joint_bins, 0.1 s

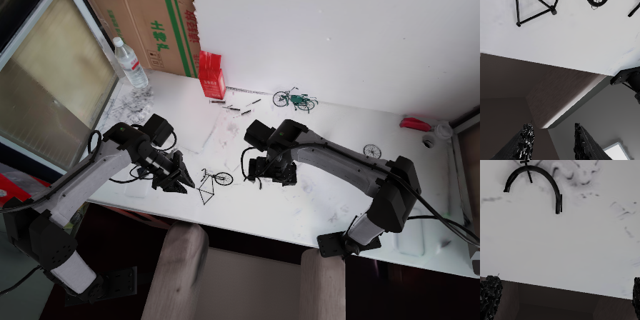R joints 43 101 83 -73 -9 56, 215 -164 119, -12 10 -99, -25 -97 -7, 94. L joints -38 112 97 -75 40 -50, 224 82 157, -40 -50 -77, 29 -86 42, 30. Camera -2 -37 854, 38 -6 -92, -16 -99 0

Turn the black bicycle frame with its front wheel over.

128 128 128 128 128 128 254 128 128 128 128 128 128 85
